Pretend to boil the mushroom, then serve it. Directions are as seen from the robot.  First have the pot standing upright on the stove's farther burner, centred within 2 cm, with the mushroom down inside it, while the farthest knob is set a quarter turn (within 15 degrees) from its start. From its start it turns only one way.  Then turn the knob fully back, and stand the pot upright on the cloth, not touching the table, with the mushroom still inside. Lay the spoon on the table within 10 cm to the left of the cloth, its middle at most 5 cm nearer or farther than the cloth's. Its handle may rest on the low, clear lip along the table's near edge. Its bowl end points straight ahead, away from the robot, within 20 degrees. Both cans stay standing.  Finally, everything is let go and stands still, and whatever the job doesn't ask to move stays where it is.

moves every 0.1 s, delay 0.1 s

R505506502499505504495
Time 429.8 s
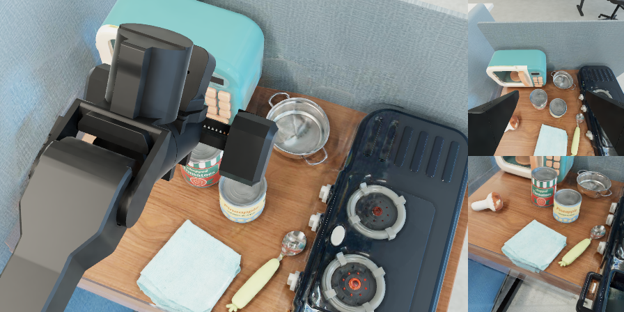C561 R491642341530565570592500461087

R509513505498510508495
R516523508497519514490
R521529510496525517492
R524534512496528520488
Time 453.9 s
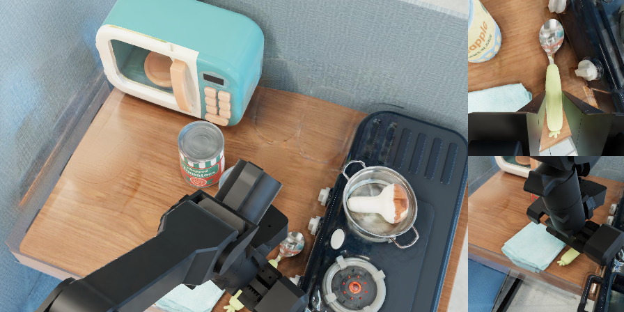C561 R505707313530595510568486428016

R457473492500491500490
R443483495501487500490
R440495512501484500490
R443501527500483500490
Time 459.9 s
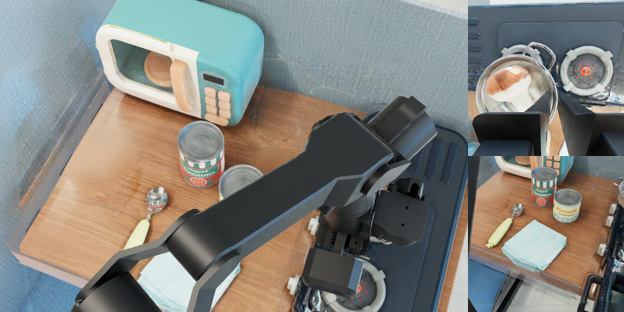C561 R533689321517598507472512405005

R445499488500465500496
R445500488500464500496
R445500488501464500496
R445501487501464500496
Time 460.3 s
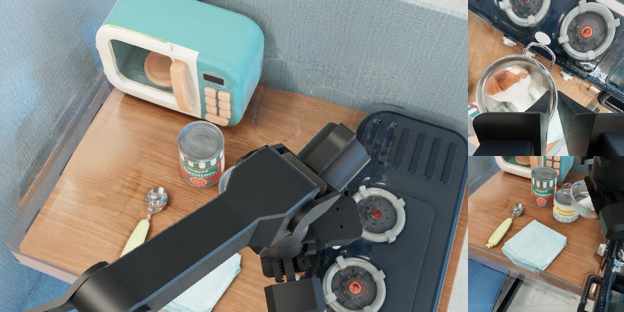C561 R512688315509598516520513403005

R450518488500470499496
R455535489500475499496
R471541493500485500496
R484539497500492500496
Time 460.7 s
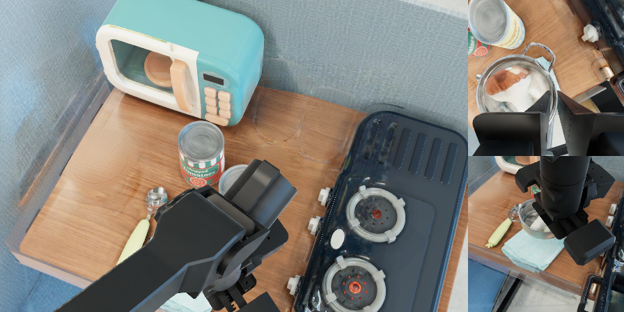C561 R493697310501598519556515419005

R495526500
R498517500
R501506501501501500518
R500502500501500500518
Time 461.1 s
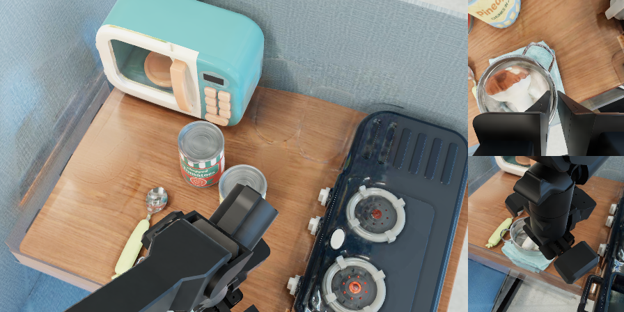C561 R490706309501598519560515422006

R500500501500500500516
hold
hold
hold
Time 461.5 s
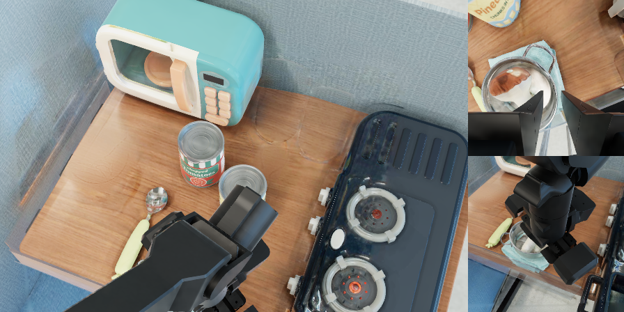C561 R490707309500598519560515422022

hold
R501490498
R500481495
R499470495
R500464497
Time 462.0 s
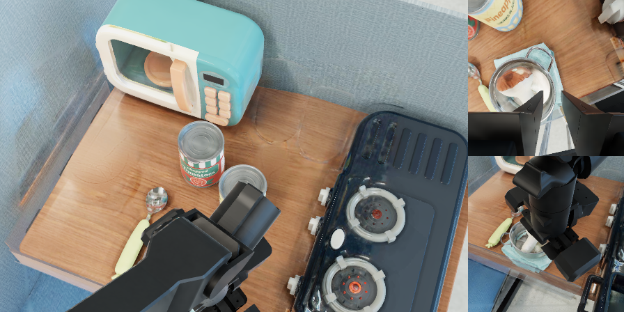C561 R490702308500598519560515421022

R500452500501500500516
R500444502500500500516
R500453502500500500511
R500466501
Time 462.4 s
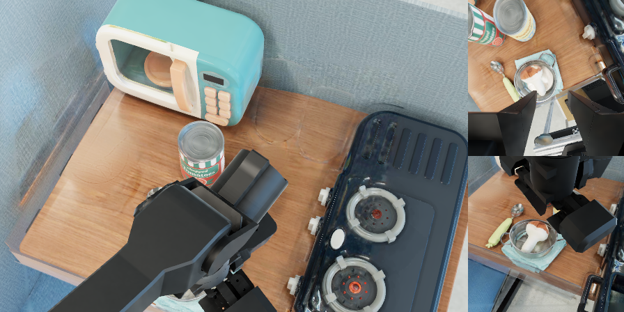C561 R490683309500598520560516421040

R500484501
R500495500
hold
hold
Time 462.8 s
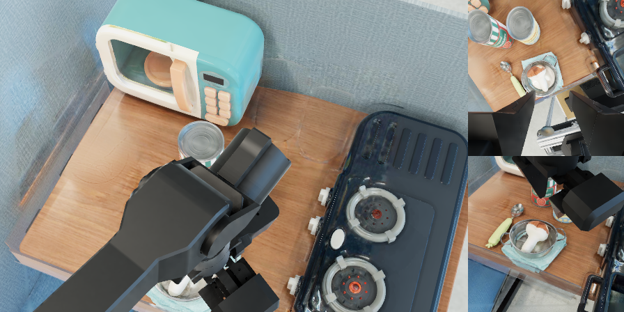C561 R491676309500598520560516422044

hold
hold
hold
hold
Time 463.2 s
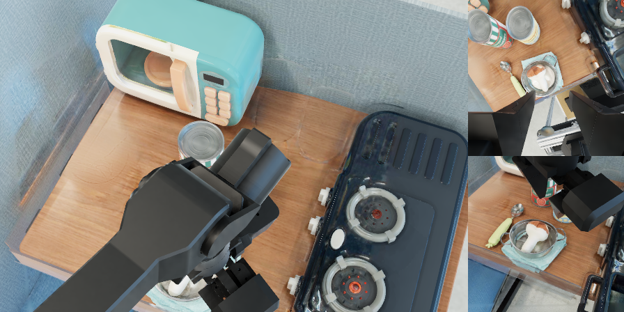C561 R491677309500598520560516421044

hold
hold
hold
hold
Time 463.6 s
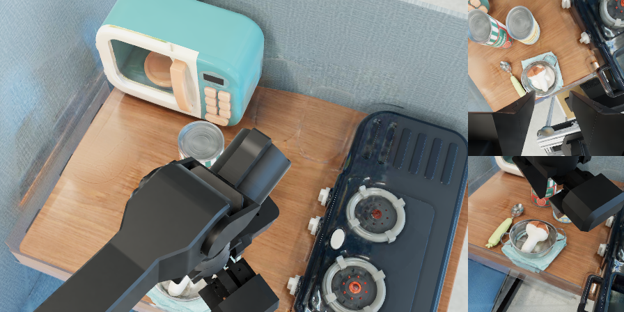C561 R491677309500598520560516421044

hold
hold
hold
hold
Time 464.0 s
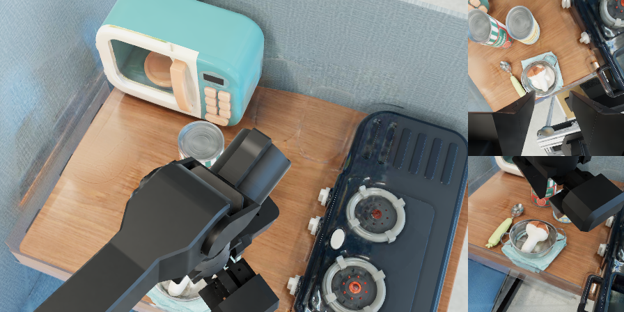C561 R491677309500598519560516421044

done
